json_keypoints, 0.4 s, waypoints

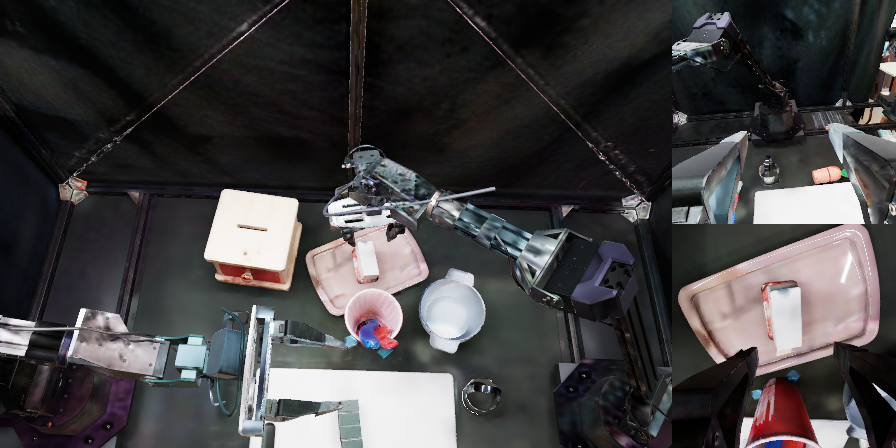R 290 -40 108, -1 -2 -100, 17 -99 2, 57. L -9 11 352, -2 -100 0, -100 2 -1, 60. Camera -151 2 1050, 45 2 -90, 4 -100 0
{"right": {"points": [290.6, -38.0, 227.6, 283.0, -1.9, 107.0, 296.2, -78.1, 108.2]}, "left": {"points": [-6.7, 131.4, 352.1, -49.1, 12.2, 351.2, 31.4, 10.7, 352.1]}}

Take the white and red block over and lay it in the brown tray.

{"right": {"points": [289.6, -36.6, 239.0, 283.3, 2.0, 119.0, 297.1, -74.8, 119.0]}, "left": {"points": [-6.7, 131.4, 352.1, -49.5, 12.2, 351.1, 31.7, 10.7, 352.1]}}
